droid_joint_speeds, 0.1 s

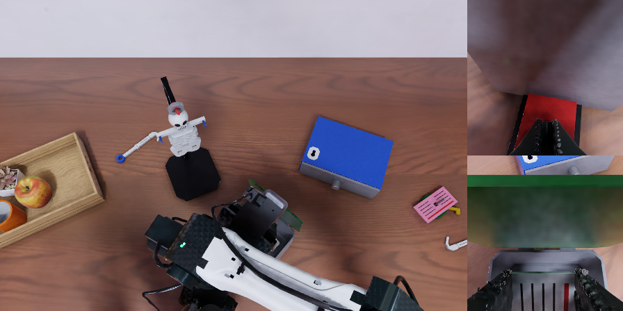R joints 60 109 83 -76 48 106, 267 -48 145, 57 -50 -66, -66 -75 0, 43. L joints -68 87 9 38 -27 -22, 185 21 26, 69 -43 -58, -53 -85 0, 0. Camera 74 -4 803, 44 1 -90, 0 -100 -1

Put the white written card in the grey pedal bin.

[0.00, 0.00, 0.03, -0.03, -0.01, 0.01, 0.67, 0.00, 0.00, 0.00, 0.00, 0.00, 0.00, 1.00]
